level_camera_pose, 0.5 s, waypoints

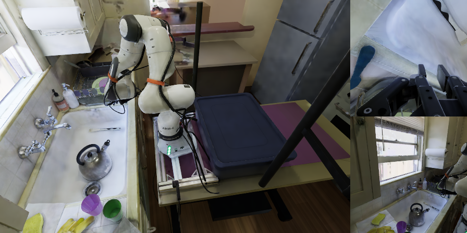R -446 806 996, -43 88 21, -60 -10 -80, 24. Camera 865, 0 69 73, 100 0 0
R389702499457588521440490420024

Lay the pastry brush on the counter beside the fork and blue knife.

R361733483458590512488508401024
